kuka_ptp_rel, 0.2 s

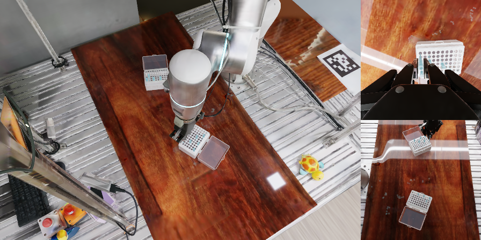R joints 9 -16 32 124 -12 48 115, 428 232 126, 0 0 -100, -91 -41 0, 9. Camera 633 541 1001, -23 -39 -89, -88 48 2

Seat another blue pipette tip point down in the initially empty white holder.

PTP_REL {A1 -1.57, A2 3.18, A3 0.79, A4 -0.66, A5 2.35, A6 -3.66, A7 -1.72}
GRIP(0.5)
